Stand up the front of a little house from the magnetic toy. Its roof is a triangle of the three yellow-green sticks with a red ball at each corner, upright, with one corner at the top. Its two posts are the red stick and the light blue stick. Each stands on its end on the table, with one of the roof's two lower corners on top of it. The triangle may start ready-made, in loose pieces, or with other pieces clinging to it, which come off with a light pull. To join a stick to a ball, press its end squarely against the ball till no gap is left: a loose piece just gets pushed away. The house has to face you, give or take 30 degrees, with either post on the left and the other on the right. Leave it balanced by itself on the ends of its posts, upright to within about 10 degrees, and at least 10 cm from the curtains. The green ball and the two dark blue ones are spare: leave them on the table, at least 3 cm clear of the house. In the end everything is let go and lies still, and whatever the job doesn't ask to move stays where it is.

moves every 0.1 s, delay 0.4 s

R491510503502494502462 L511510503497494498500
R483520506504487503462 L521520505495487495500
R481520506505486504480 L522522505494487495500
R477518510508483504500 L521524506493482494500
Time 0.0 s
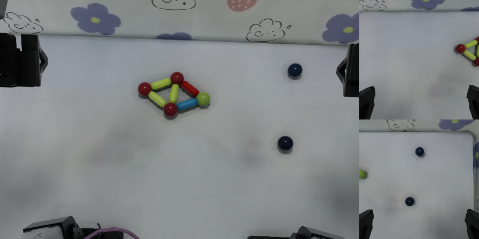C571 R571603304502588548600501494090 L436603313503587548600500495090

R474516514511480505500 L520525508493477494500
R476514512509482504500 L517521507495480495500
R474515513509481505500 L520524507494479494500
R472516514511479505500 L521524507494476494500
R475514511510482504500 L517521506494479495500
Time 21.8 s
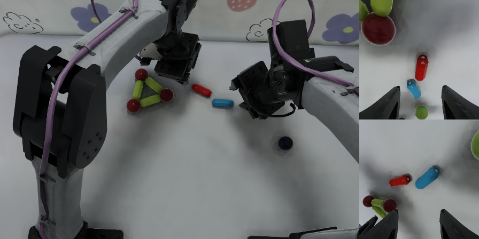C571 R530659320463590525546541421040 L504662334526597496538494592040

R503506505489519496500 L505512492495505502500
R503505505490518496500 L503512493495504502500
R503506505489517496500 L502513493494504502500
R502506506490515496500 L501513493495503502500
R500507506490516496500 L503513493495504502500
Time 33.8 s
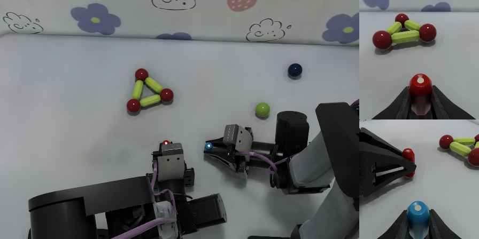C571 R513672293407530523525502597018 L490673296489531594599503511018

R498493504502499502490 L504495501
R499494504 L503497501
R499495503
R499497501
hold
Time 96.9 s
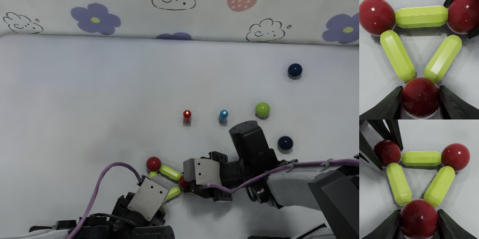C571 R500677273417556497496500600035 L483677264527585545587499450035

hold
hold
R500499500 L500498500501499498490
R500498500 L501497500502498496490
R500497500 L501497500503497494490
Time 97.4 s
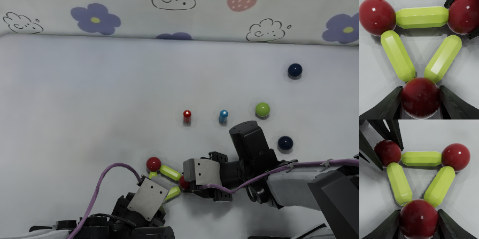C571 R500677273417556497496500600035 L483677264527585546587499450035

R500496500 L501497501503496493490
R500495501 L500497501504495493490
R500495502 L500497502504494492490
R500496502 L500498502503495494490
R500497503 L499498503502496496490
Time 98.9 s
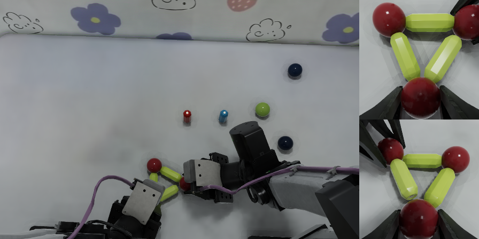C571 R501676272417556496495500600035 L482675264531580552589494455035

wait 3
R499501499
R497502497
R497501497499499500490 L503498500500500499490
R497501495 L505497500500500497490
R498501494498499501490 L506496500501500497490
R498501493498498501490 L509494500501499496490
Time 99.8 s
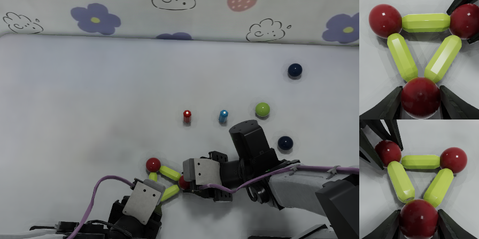C571 R500675273417556497496499600035 L483675264532579552589493455035

R498500492497497502490 L511492501501499494490
R497500491497497502490 L512491501501499494490
R497499490497496502490 L514489502501499492490
R496497489497496503490 L516488502501499491490
R496497488497496503490 L517487502501498491490
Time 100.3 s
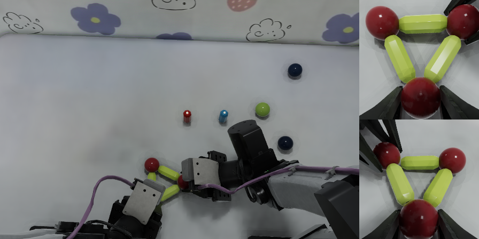C571 R500675273417556497496499600035 L483675264532579552589493455035

R496496487496495504490 L519486502502499490490
R495496486496495504490 L521484502502499489490
R495496486496494505490 L523483502502498488490
R494495484496494505490 L525481503502498487490
R494494483495493505490 L527479503502498485490
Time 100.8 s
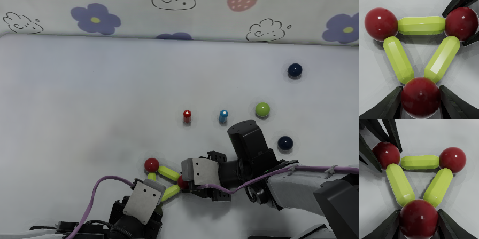C571 R499675273417556497496499600035 L483675264533579552589492455035

R494494483495493506490 L528478503502498485490
R500500500500500500490 L500500500500500500490
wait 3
R500500501
R501501502501501499490
R502502504
R503502505501502498490
R503502505
R502502503
R502502503
R502502502
R502502502
R502502502
R502501502
R501501501
hold
hold
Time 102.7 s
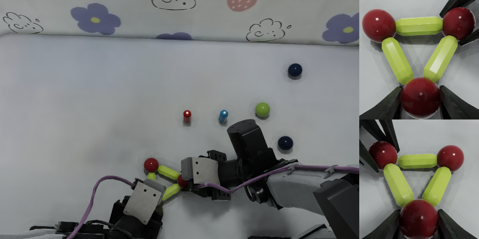C571 R500675274418557498496499600035 L484675264534579552589492455035

hold
L498501500
L498501500
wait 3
R500500501500500500518
R500500500500500500518
R500500500500500500517
hold
R499498498
R499498498
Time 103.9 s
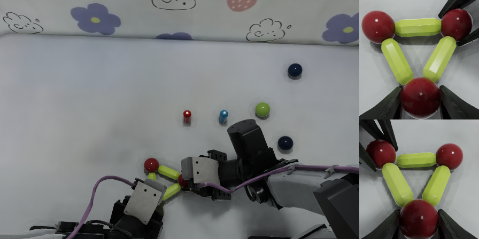C571 R500676275419558499498498600050 L483675264533579552589492455035

R499498498
R510486498
R520474499
R534464499497503497500
R542464492491505491500
R546471482484508485500
R547478476478509482500
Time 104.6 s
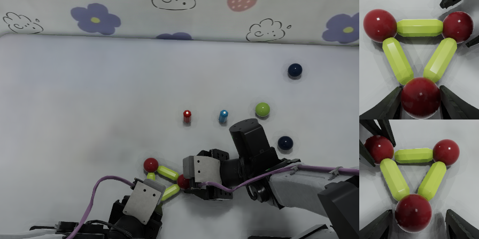C571 R503673277418558502500496600051 L483675264533579552589492455035

R536489475475511479500
R525496477475513478500
R513501479476514478500
R507503484478516477500
R504504491480519477500
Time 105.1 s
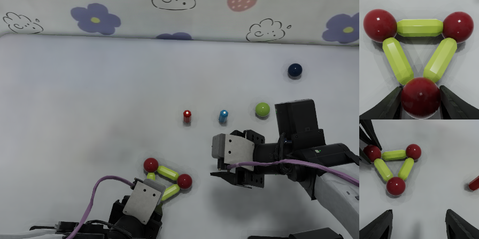C571 R517657282425565513513496599051 L483675264533579552589492455035

R503504496482521476500
R501505500483523476500
R499505502484523476500
R497506503485523475500
R496505503486523475500
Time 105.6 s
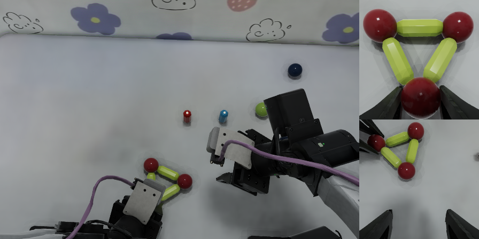C571 R519654278444583506527512596051 L483675264533579552589492455035

R495505502487523475500
R495505501488523475500
R494506501488523475500
R494506500488523475500
R486508500489521477500
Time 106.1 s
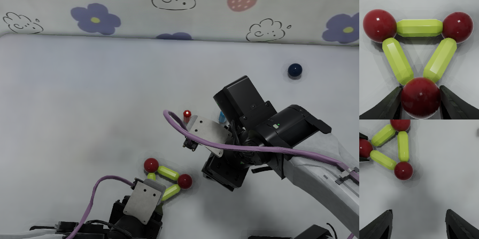C571 R514654279468595499550518585051 L483675264533579552589492455035

R478510499489519478500
R484508498492514483500
R482510497493512484500
R480510496494511484500
R473512497494510484500
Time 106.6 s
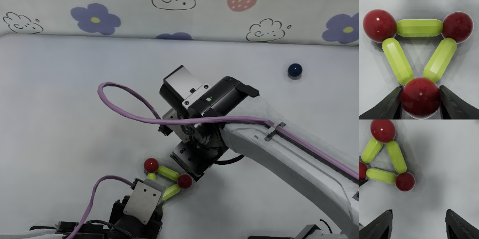C571 R505656282490599489571515568051 L483675264533579552589492455035

R477513496494509486500
R486511495495509487500
R491508495495508488500
R492507494495506488500
R494507493495505489500
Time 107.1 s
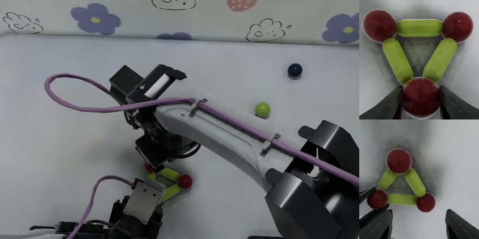C571 R491660284501598481581511558051 L483675264533579552589492455035

R497507492496504490500
R500507492496503490500
R501506493496502491500
R500507493496502491500
R500507493496502491500
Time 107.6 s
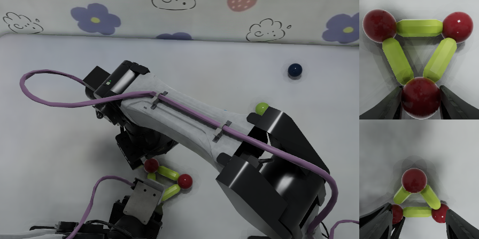C571 R483662285506597478586507551051 L483675264533579552589492455035

R501506492496502491500
R503505491497501492500
R507505491497501493500
R508504491497500493500
R508504492497500494500
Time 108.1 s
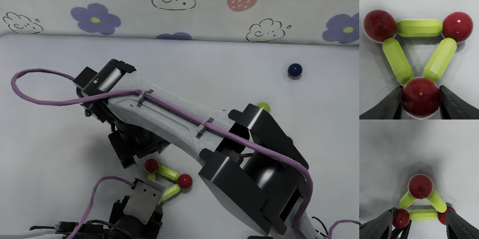C571 R480663285508597476587504549051 L483675264533579552589492455035

R508504492497500494500
R506504494498500495500
R504504496498500496500
R503502498
hold
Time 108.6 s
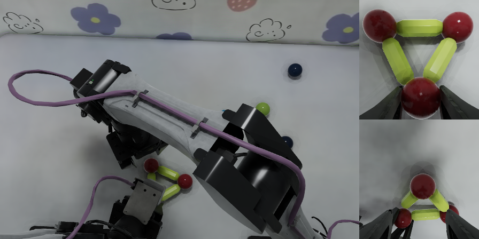C571 R480664285510596475588503548051 L483675264533579552589492455035

hold
R499499501
R499499501
hold
hold
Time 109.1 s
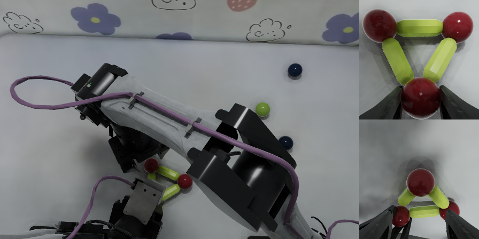C571 R481665283515595472588501548051 L483675264533579552589492455035

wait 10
R500509500
R501517500
R502521499
R503522498
R501521498
R502521498
R502518498
R503518498
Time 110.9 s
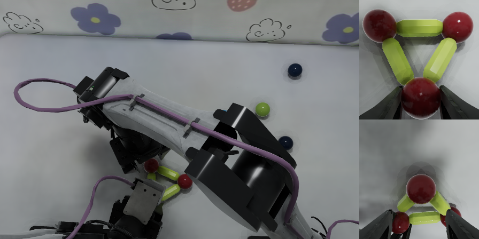C571 R481668283514595473588501548051 L483675264533579552589492455035

R503518498
R505520497498500497500
R505521496498500497500
R505519496498500497500
R505515496498500497500
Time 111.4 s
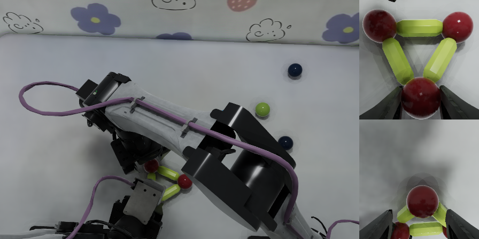C571 R480671283512596474588502548052 L483675264533579552589492455035

R505512497498500497500
R505511496498500497500
R505511496498500497500
R505511496498500497500
R505509496498500497500
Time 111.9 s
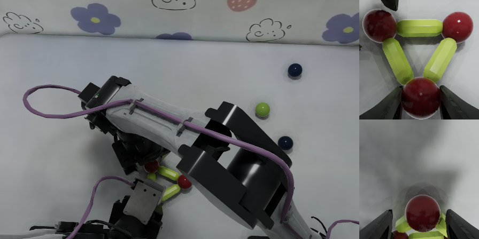C571 R480674283512596474588502548052 L483675264533579552589492455035

R504505497
R501501499
hold
hold
hold
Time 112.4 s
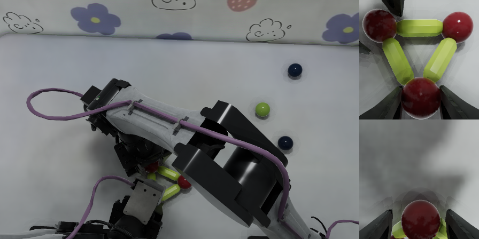C571 R481677283514595472588501548052 L483675264533579552589492455035

R500499500500500500460
R500499500500500500460
R500499500500500500466
R500499500500499500466
R500499500500500500466
hold
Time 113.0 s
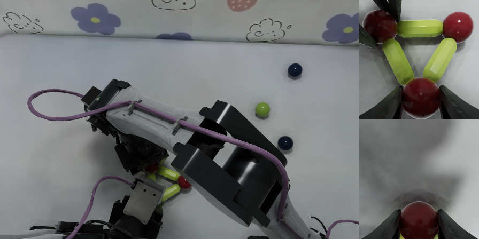C571 R481677282514595472588501548034 L483675264533579552589492455035

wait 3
R500499502
R500499505
R500498507
R500497509
R499496508499499501490
R500495507497498501490
R500494505496497500490
R500494505495496500490
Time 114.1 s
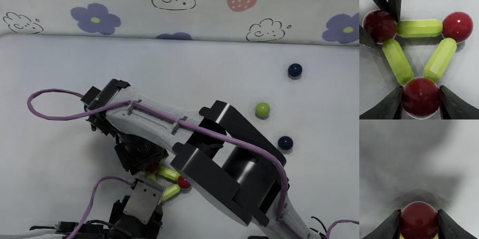C571 R481677283515595472588501548035 L483675264533579552589492455035

R501494505495495500490
R501493505494495501490
R502495505496496501490
R502496505498498501490
R501497505
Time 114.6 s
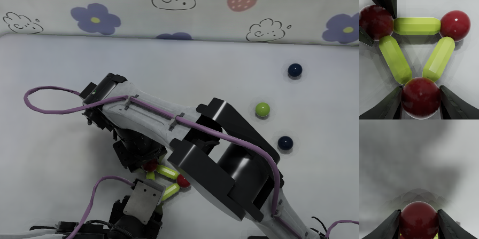C571 R481676283517593468586502550035 L483675264533579552589492455035

R501498505
R501498505
R501498505
R501498505
R500499505
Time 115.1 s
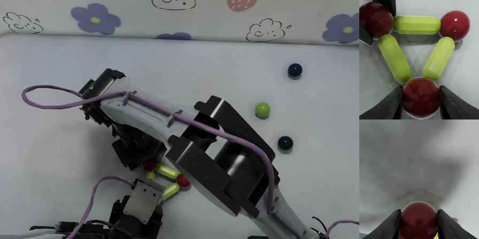C571 R481675283517592465585504553035 L483675264533579552589492455035

R500500503
hold
R500501498
R500501499
hold
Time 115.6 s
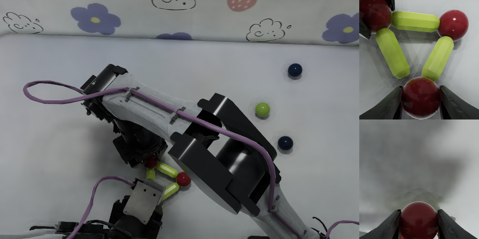C571 R481674285516592465585505552035 L483675264533579552589492455035

hold
R500499499500499500490
R501498498
R501496498500498500490
R502494498
R502492497500497500490
R502491497
R502489496
R502487495500497500490
R502487495
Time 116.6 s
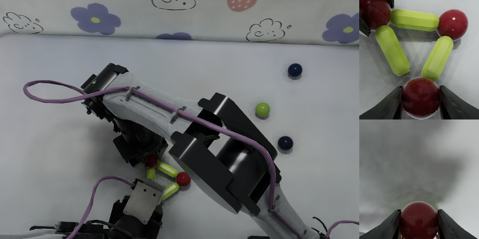C571 R482674285516592466584505553035 L483675264533579552589492455035

R501487495
R501487496
R501488496
R501488496
R500488496
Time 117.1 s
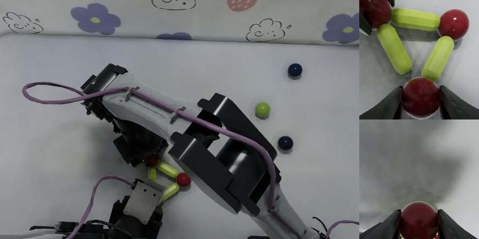C571 R482674285518592466583504555035 L483675264533579552589492455035

R500488496
R499489497
R499492499
R499496500
hold
R498501501
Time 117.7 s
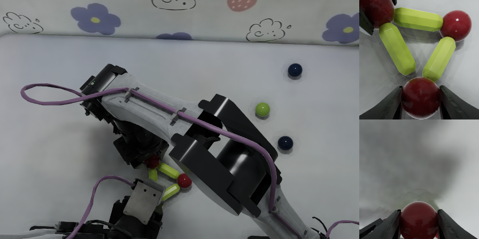C571 R483672284519592466582504556035 L483675264533579552589492455035

R498501501
R498501501
R498501501
R498501502
R499501502
R499502502
R500502501
R500502501
R500502501
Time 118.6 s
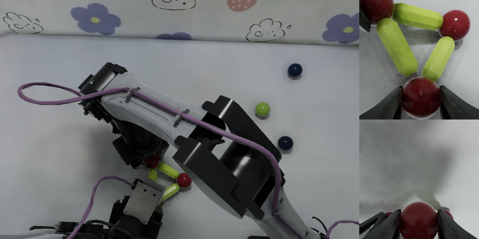C571 R483670284518592466582504557035 L483675264533579552589492455035

R500502501
hold
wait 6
R501501499 L500500500500499503490
R501500498 L500500500500499505490
R501500498 L501499500500498507490
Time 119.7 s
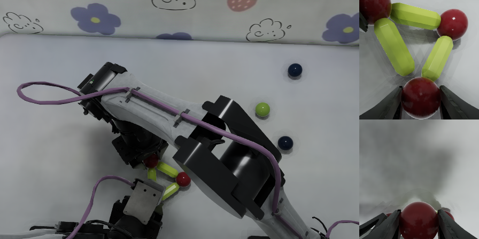C571 R482671284518593467582505557035 L483675264533579552589492455035

R501500498 L501498500499497507490
R501499498 L501498500499497507490
R501499497 L501498500499496507490
R501499497 L501498500499496507490
R501498497 L500498501499496508490
R501498497 L499498501499497505490
R501498497 L498499500499497503490
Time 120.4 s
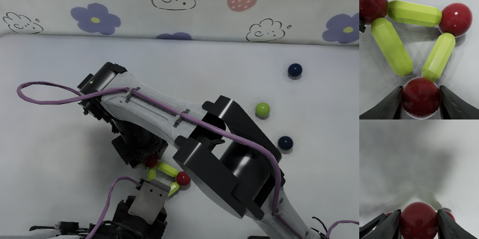C571 R482671284517593467582505557035 L483675264524581553590502456035

R501498497 L498499500
R501498497 L498499500
R500498497 L498499500
R500498498 L498500500
R500497499 L498500500
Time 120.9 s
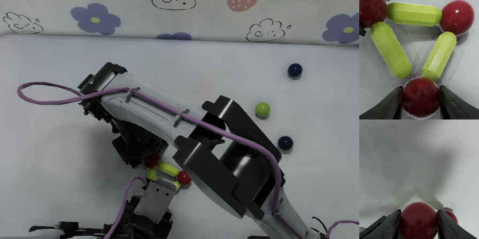C571 R482671284518593467582505557035 L484675264517583553591508459035

R500498499
R500498499
R500498499
R501498499
hold
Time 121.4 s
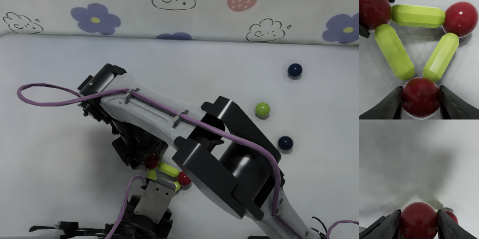C571 R482671283518593467582504557035 L484675264516583553591508460035

hold
hold
hold
hold
hold
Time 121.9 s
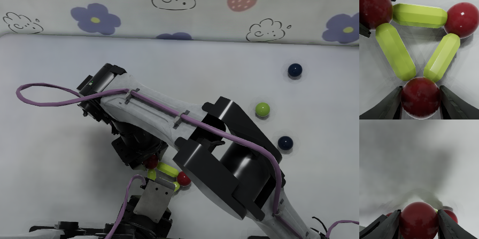C571 R482670283518593467582504557035 L483675264515583553591509460035

R501500498
R501500496498500500490 L500499501
R502499493497500500490 L500498503502500499490
R501499492496500499490 L500496505503500499490
R502499489495500499490 L499495506505500499490
R502499487494501498490 L499494508506499500490
R502499485493501498490 L498494509507499500490
R503499482492501498490 L498493511508499500490
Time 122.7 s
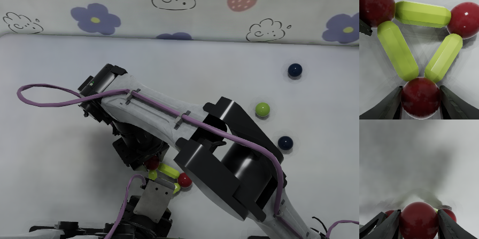C571 R483670283518592466582504557035 L483675264515584552591508460035

R503498480491501497490 L498492512509498500490
R504498477490501497490 L497491514510498500490
R504498475489501496490 L497490515511498500490
R505497473488501496490 L497489516512498500490
R505497470486501495490 L497488518513497500490
R506497467485501495490 L496487519514497500490
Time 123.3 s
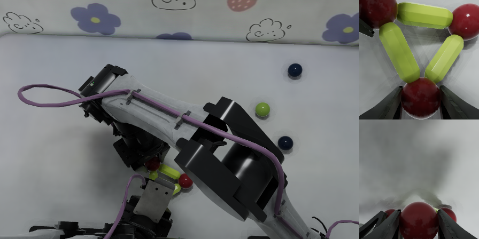C571 R483670282519592466583504556035 L483675264515584552591508460035

R500500500500500500490 L500500500500500500490
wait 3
R500500501
R500500503501500500490
R499500505
R499500506502500501490
R499500508503500501490
R499500510504501501490
R499500510504501501490
R498500509503501502490
R498500508503500502490
R498500508503500502490
R498500508503500502490
R498501508503500502490
R498501507503500501490
R498501507
R498501506
R498501506
R498501506
R498501505
R499501505
R499501504
R499501504 L501501498
R499500503 L501501498
